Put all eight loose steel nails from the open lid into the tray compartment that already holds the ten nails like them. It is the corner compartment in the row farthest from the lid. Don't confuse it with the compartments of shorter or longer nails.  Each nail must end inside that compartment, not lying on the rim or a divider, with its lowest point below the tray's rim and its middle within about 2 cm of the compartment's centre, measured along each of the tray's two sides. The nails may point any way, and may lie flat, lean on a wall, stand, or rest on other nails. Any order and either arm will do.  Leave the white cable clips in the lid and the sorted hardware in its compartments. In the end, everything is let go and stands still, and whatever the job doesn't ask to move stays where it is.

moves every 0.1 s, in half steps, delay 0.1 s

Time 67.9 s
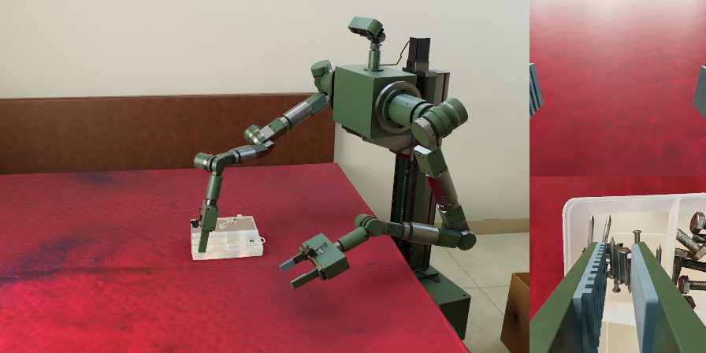C520 R446711651479594475482521596018e498646744 L515694581413537469466499594086e656687631

hold
hold
hold
hold
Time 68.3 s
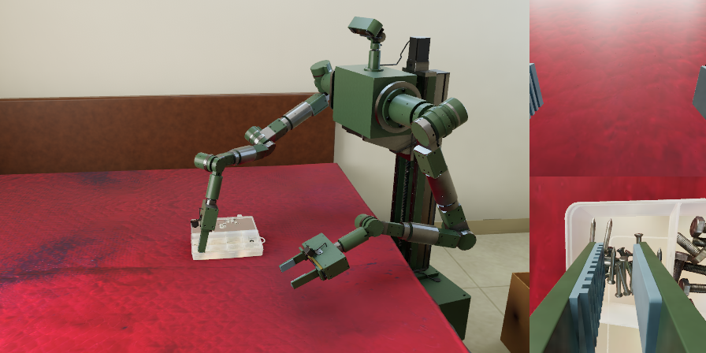C520 R446710651479594475482522596016e499646743 L515694581413537469466499594086e656687631

R500476500
R500450500
R500430500500500500530
R500416500500500500530
R498450499500500500514
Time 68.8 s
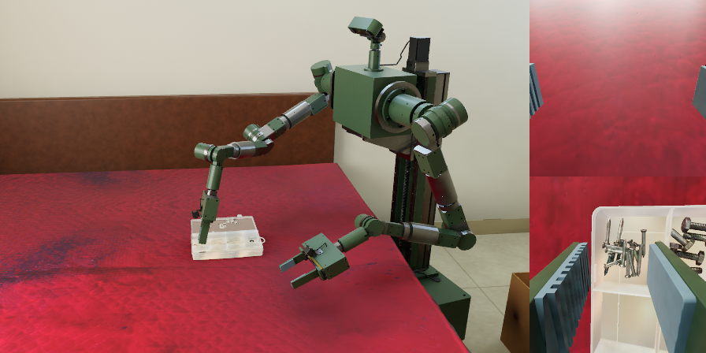C520 R447697651480595475481521596046e497644743 L515694581413537469466499594086e656687631

R498490499
hold
hold
hold
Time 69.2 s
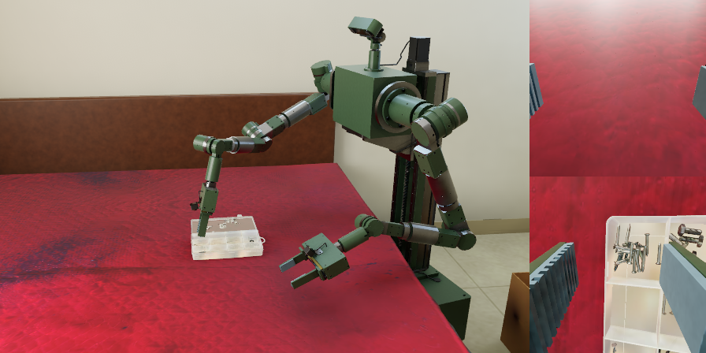C520 R446695651480595474481522596046e496642743 L515694581413537469466499594086e656687631

hold
hold
hold
hold
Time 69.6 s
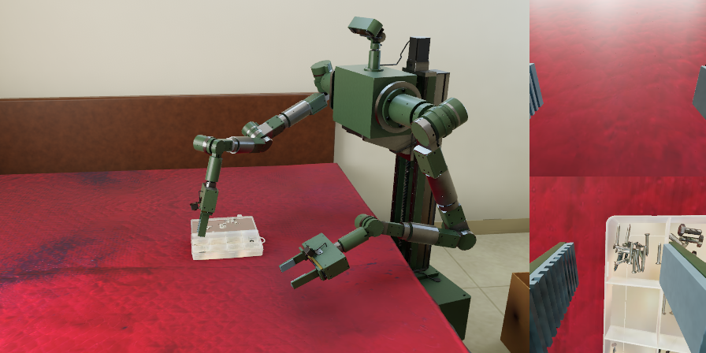C520 R446695651480595474481522596046e496642743 L515694581413537469466499594086e656687631

hold
hold
hold
hold
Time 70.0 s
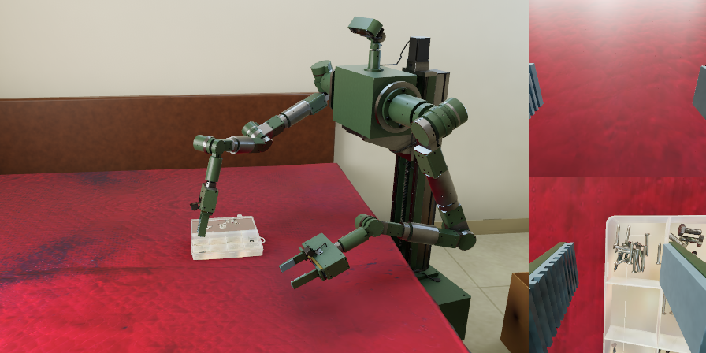C520 R446695651480595475481522596046e496642743 L515694581413537469466499594086e656687631

hold
hold
hold
hold
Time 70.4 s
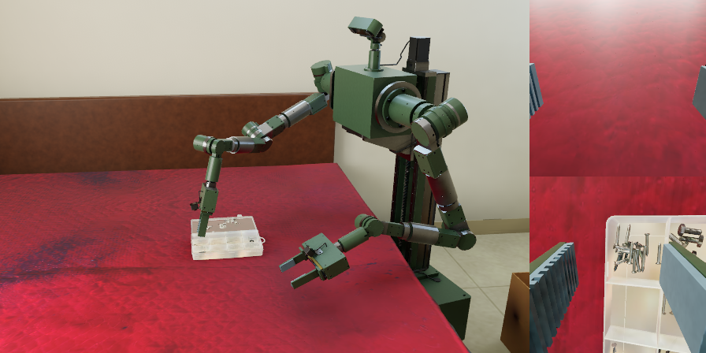C520 R446695651480595475481522596046e496642743 L515694581413537469466499594086e656687631

done
